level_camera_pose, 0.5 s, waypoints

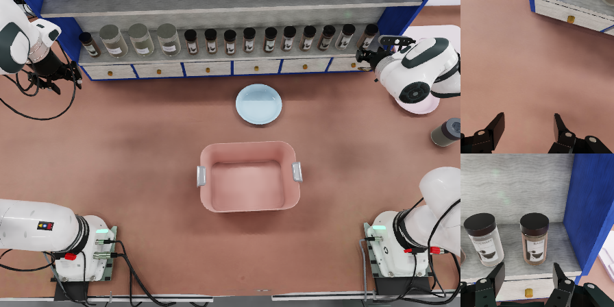R 499 853 715, 3 52 85, 100 0 -4, 63. L -523 795 521, 0 100 0, 95 0 30, 63. Camera 1045, -1 94 35, 100 1 0
R625713429503552585600500496063 L369699380500600500595500530063

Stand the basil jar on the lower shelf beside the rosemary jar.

R625705415504557582600500495063
